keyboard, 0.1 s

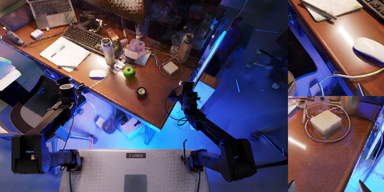R 220 766 481, -2 44 90, 100 7 -1, 70. L -373 766 492, -23 52 83, 91 -19 37, 70. Camera 872, 1 87 50, 100 -2 0

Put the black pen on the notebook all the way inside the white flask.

R> a11 f2 w23 k2 q1 x29 L> a7 f2 w25 k3 q4 l2 x22
